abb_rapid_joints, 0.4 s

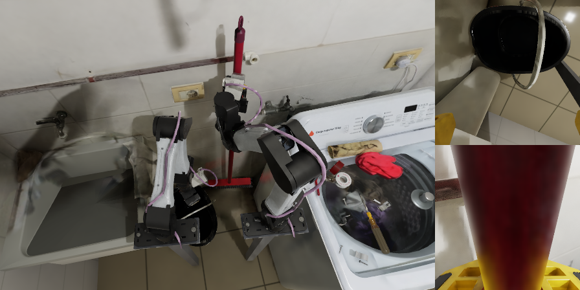R joints 26 91 39 45 46 5, 421 -97 212, 94 -33 -8, -33 -94 -2, 22. L joints -12 154 38 33 -3 49, 233 136 -243, 14 3 -99, -87 -48 -14, 94. Camera -181 6 864, 50 -2 -87, -9 -100 -2
T_ROB_R: MoveAbsJ [26.4,90.6,39.2,45.3,45.7,5.2], vmax, fine, tool0;
T_ROB_R: g_MoveTo 22.4;
T_ROB_L: MoveAbsJ [-12.1,153.6,38.3,32.6,-3.3,49.3], vmax, fine, tool0;
T_ROB_L: g_MoveTo 94.3;

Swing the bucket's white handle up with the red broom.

T_ROB_R: MoveAbsJ [26.6,97.7,31.6,59.1,38.9,6.0], vmax, fine, tool0;
T_ROB_R: g_MoveTo 0.0;
T_ROB_L: MoveAbsJ [-13.8,169.2,47.1,38.2,-4.5,51.3], vmax, fine, tool0;
T_ROB_L: g_MoveTo 94.4;
